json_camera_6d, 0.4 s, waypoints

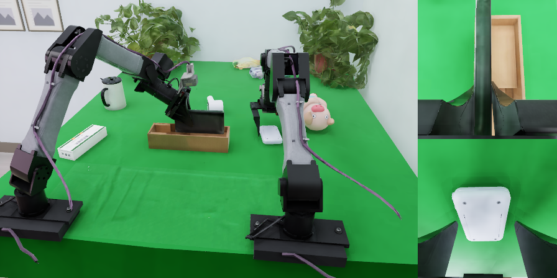R 214 -26 1194, 2 86 51, 100 -2 0, 86. L -58 -59 1146, 84 52 17, -12 49 -86, 18. Camera 584, -1 -87 -49
{"right": {"position": [0.214, -0.026, 1.194], "rotation": [-0.006, -0.511, 0.860, 1.000, -0.019, -0.004], "gripper": 0.086}, "left": {"position": [-0.058, -0.059, 1.146], "rotation": [0.529, -0.704, -0.474, -0.123, 0.488, -0.864], "gripper": 0.018}}

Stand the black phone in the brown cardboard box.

{"right": {"position": [0.213, -0.012, 1.198], "rotation": [-0.014, -0.488, 0.873, 1.000, -0.016, 0.008], "gripper": 0.087}, "left": {"position": [-0.056, -0.056, 1.145], "rotation": [0.537, -0.699, -0.472, -0.125, 0.487, -0.864], "gripper": 0.029}}
